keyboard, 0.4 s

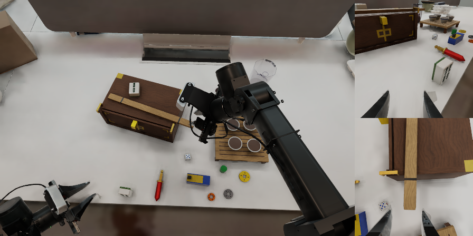R 57 594 287, -51 84 19, 35 0 94, 35. L -259 703 101, 78 18 60, 61 -1 -79, 37. Camera 750, 0 90 44, 100 0 0

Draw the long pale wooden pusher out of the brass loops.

R> a13 f33 w4 x1 L> d8 r22 w12 i1 q4 x1
